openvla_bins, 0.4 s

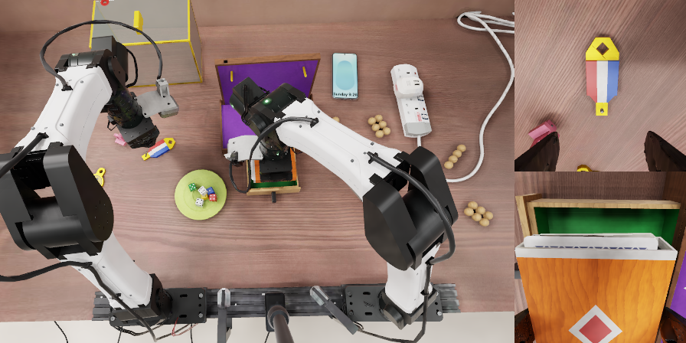R 36 -19 742, 2 31 95, -6 -95 31, 74. L -261 -85 749, 1 31 95, 55 79 -27, 54. Camera 785, -1 -30 -95

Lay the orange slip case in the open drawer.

129 128 128 128 128 128 166 128 128 128 128 128 128 147
